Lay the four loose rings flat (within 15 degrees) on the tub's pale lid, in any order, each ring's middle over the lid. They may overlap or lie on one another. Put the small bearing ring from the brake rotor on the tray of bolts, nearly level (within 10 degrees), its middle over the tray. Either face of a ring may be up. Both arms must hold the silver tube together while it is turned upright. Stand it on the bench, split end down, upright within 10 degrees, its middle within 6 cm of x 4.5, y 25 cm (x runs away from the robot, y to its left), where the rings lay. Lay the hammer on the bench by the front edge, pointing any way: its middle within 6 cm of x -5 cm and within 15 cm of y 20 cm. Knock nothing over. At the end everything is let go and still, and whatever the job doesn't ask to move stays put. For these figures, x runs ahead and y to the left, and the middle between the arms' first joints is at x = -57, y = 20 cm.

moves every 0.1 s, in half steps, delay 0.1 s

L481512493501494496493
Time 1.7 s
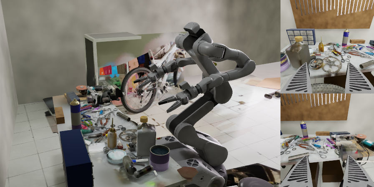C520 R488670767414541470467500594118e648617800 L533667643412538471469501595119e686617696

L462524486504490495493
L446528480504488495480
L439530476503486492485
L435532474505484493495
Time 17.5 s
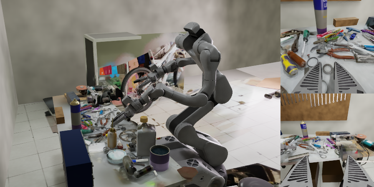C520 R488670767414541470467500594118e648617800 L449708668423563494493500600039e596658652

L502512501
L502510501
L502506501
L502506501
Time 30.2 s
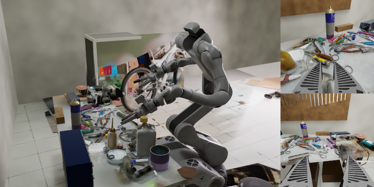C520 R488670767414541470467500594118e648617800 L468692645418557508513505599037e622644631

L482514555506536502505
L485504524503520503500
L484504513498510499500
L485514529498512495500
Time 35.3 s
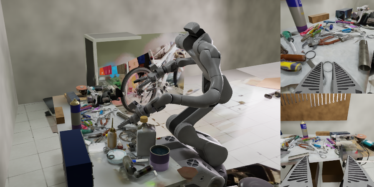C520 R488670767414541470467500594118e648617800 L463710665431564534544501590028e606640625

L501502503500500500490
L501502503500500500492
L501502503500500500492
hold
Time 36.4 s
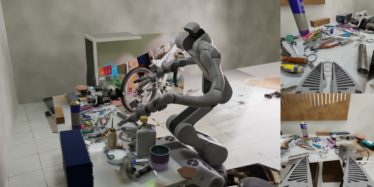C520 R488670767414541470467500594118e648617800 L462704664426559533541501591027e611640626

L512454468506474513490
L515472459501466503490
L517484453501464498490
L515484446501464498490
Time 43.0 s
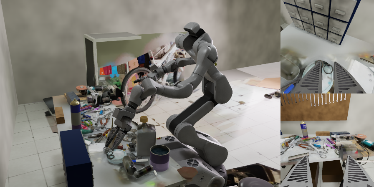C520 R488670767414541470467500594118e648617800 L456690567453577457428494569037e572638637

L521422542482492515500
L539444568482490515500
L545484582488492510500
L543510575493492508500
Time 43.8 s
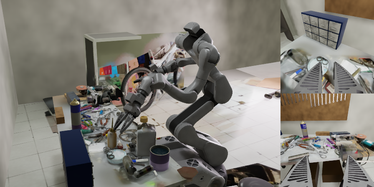C520 R488670767414541470467500594118e648617800 L467677587447561441422494563037e584656660

L532518569493492508500e546534585
L521522570495500507500e541526575
L502526582499508504500
L503524573497508503500
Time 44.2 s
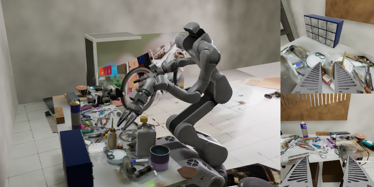C520 R488670767414541470467500594118e648617800 L470678600445555437422493562037e592662671

L494522568496514501500
L487524565497518497500
L482520562497520497500e519504507
L491514537498512499500e512502509
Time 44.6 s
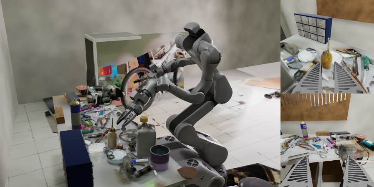C520 R488670767414541470467500594118e648617800 L467682615438553442429494570037e598663674

L486518539499512497505
L471518551497516497505
L466520558497518497500
L480510531498510499500
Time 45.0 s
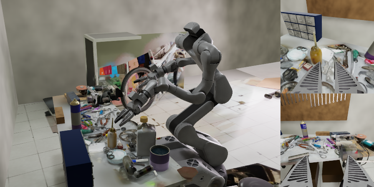C520 R488670767414541470467500594118e648617800 L462686625433554449437496578041e599664674

L478510530498510499500
L466516547496516499500
L461518556496520499500
L477510528496510499500
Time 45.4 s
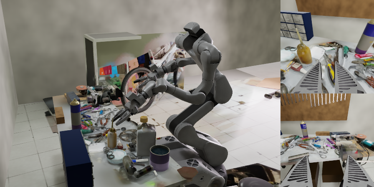C520 R488670767414541470467500594118e648617800 L455689636427553457447497585041e598663672

L478512530496510499505
L468518546496516499505
L464524551496518499500
L477514528498512499500
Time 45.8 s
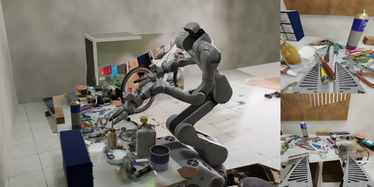C520 R488670767414541470467500594118e648617800 L450692643424553462455499589045e597663669

L484516520502510494500
L485522524503510491500
L487524525502508490500
L489520524501508492500
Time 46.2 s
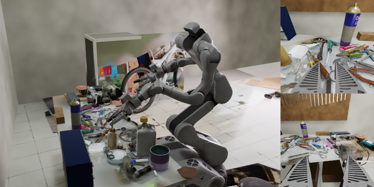C520 R488670767414541470467500594118e648617800 L447696648424557468461500592045e594662667

L490516522502508494500
L493510512
L497510509501502496500
L498512510502504494500
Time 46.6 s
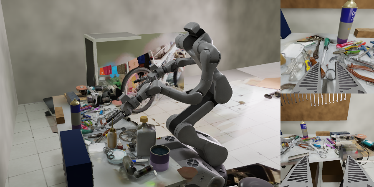C520 R488670767414541470467500594118e648617800 L445699651425559471464500593045e591661667

L498512510502504494500
L497512508502502494500
L498512510502502494500
L498510510502504494500
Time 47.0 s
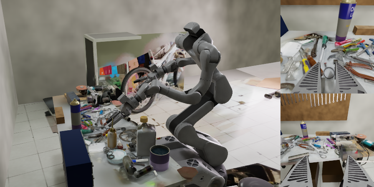C520 R488670767414541470467500594118e648617800 L444701653426562474466500594045e589660666

L501508504
hold
hold
hold
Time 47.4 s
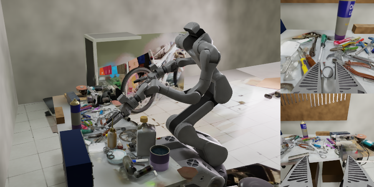C520 R488670767414541470467500594118e648617800 L444702654427564475467500595045e588660666

hold
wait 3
L499502504
L497504509
L496504511
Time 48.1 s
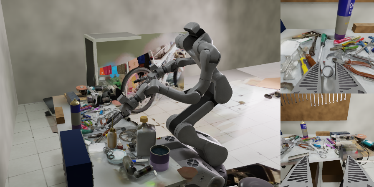C520 R488670767414541470467500594118e648617800 L444703654427564476468500595045e588660666

L495502507
L496500505
L497502508
L497502508
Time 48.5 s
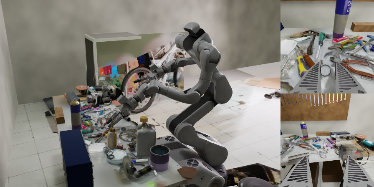C520 R488670767414541470467500594118e648617800 L444704656427564476468499595045e588660667

L498502506
L498504506
L497506508
L497506508
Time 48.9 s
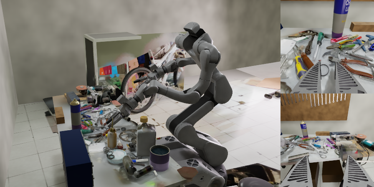C520 R488670767414541470467500594118e648617800 L443705658427564476468499595045e587660668

L500504506
L500504506
L498506506
L499506504
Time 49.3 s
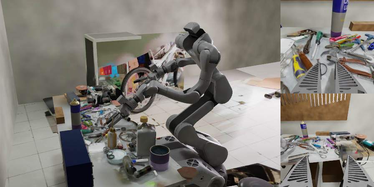C520 R488670767414541470467500594118e648617800 L443706659427564476468499595045e587660668

L500506500
L500508500
L500506500
L500504500
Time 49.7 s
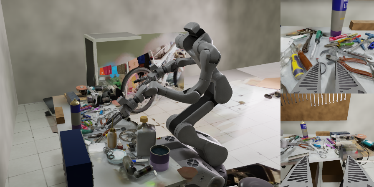C520 R488670767414541470467500594118e648617800 L443707660427564476468499595045e587660669

L500504500
L500504500
L501504498
hold
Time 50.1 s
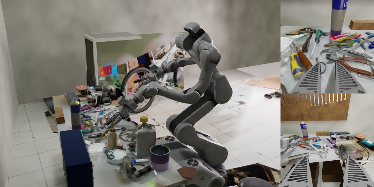C520 R488670767414541470467500594118e648617800 L443708660427564476468499595045e587660669

L500504500
hold
L500504500
L500506500
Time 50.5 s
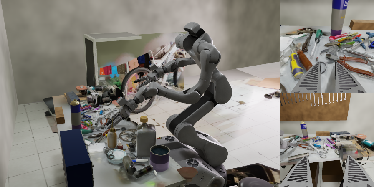C520 R488670767414541470467500594118e648617800 L443709660427564476468499595045e587660669

L500500500
L500500500
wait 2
L504502508
L508502514
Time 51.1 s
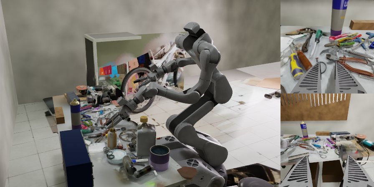C520 R488670767414541470467500594118e648617800 L442708660427564475468499595045e587660669

L511502521
L513502524
L510496514
L505490504
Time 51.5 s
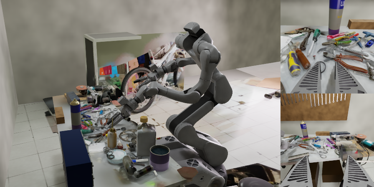C520 R488670767414541470467500594118e648617800 L444708663427564476468500595045e588660670

L504488489
L506490479
L505492481
L505496485
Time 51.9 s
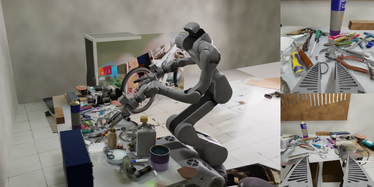C520 R488670767414541470467500594118e648617800 L445707661427564475468500595045e589661670

L504496489
L505498491
L505494491
L505490487
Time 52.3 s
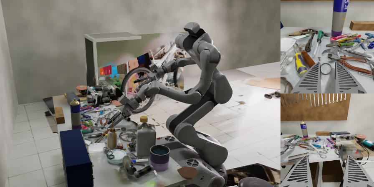C520 R488670767414541470467500594118e648617800 L445706659427564475468500595045e590661669

L503494492
hold
hold
hold
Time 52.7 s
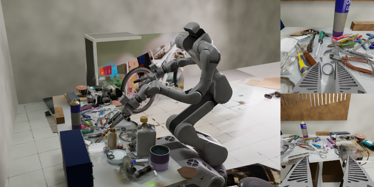C520 R488670767414541470467500594118e648617800 L446705657427564475468500595045e590661668

L500502500
L500508500
L499510502
L499512502
L498512499
L501510498
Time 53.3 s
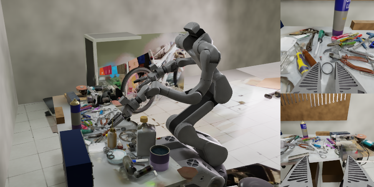C520 R488670767414541470467500594118e648617800 L446707658427564476468500595045e590661668

L501506498
L501504498
L498504499
L498504499
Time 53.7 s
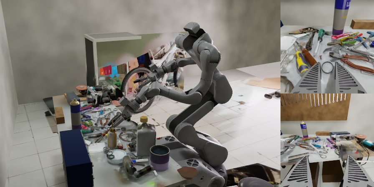C520 R488670767414541470467500594118e648617800 L446708658427564476468499595045e591661668

L499504497
L499502497
L501502498
L501504498
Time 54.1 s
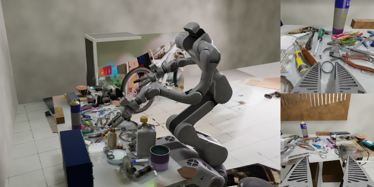C520 R488670767414541470467500594118e648617800 L446709658427564476468499595045e591661668

L501504498
L499504497
L500506500
L500500500
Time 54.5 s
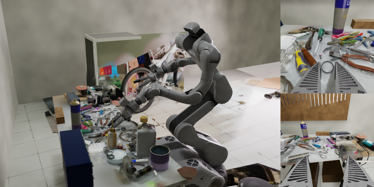C520 R488670767414541470467500594118e648617800 L446709658427564476468499595045e591661668

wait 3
L500502500
hold
L500502500500500500492
L500502500500500500492
L500502500500500500484
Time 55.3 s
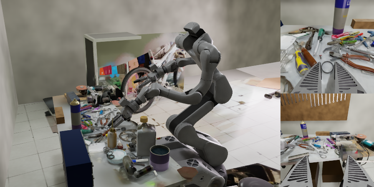C520 R488670767414541470467500594118e648617800 L446709658427564475468500595039e591661668

L499502502500500500485
L499502502500500500488
L499502502500500500492
L500502500500500500492
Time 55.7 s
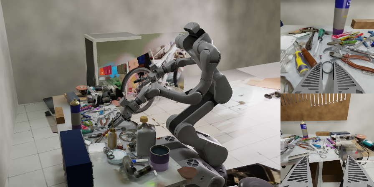C520 R488670767414541470467500594118e648617800 L446709657427564475468500595033e591661668

L500502500500500500492
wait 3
L502478501499498504490
L500454500497498509490
L513432475494490511490
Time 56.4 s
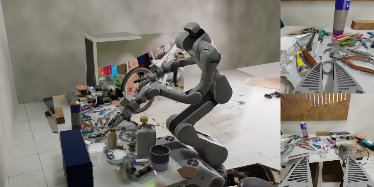C520 R488670767414541470467500594118e648617800 L446706658426562474467500594033e591661668

L530422447493484512490
L537446439495484507490
L540474438495484502490
L538484437496484501490
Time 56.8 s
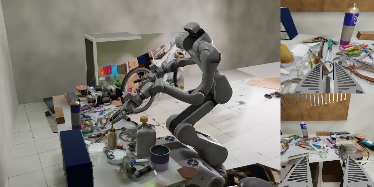C520 R488670767414541470467500594118e648617800 L452694646426556463457502590033e596663670

L526488458498490499490
L526488458498490499490
L531484445497488501490
L536482436497486501490
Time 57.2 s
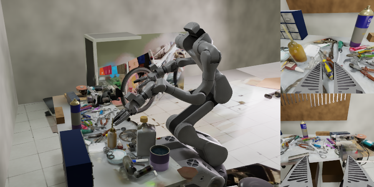C520 R488670767414541470467500594118e648617800 L458691636429556456449503586033e598663670

L527488456498490499490
L525488456498490499490
L529486443497488501490
L532482435496486501490
